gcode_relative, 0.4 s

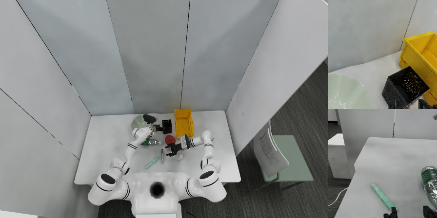R 326 -58 103, -4 84 -55, 100 7 5, 48. L 505 -15 141, 54 -41 -74, -46 -88 15, 29. Camera -173 -30 1371, 57 -1 -82, -3 -100 -1

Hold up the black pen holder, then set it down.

T1 G91 G1 X3.2 Y-1.9 Z-0.6 A-4.4 B-2.5 C4.4 S46.9
T2 G91 G1 X15.7 Y-5.9 Z-3.4 A5.3 B1.9 C13.2 S28.8
